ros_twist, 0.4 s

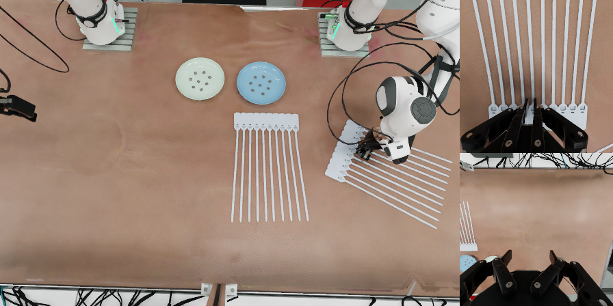R 579 -482 409, -9 0 -100, -3 -100 1, 89. L 507 519 19, -1 0 -100, 89 -46 -1, 16. Camera 860 20 1022, -31 1 -95, -2 100 1

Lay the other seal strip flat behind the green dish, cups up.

right_twist: {linear: {x: 0.000, y: 0.000, z: 0.000}, angular: {x: 0.00, y: 0.00, z: 0.00}}
right_gripper: {position: 0.089}
left_twist: {linear: {x: 0.001, y: 0.002, z: -0.003}, angular: {x: 0.00, y: 0.00, z: 0.00}}
left_gripper: {position: 0.016}
